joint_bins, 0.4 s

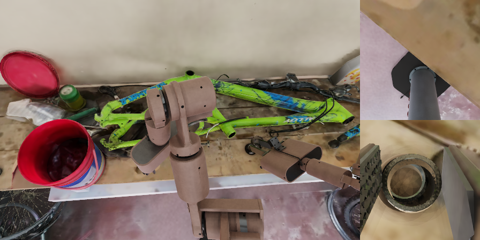R joints -47 101 25 -76 8 72 42, 485 75 48, 58 31 -75, 48 -88 1, 34. L joints -129 -106 85 -103 25 138 -29, 431 420 132, 2 1 -100, 67 -74 0, 81. Camera 257 399 734, 45 -6 -89, -7 -100 3

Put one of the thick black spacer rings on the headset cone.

128 129 128 131 128 125 127 72 128 128 128 128 128 128 128 253
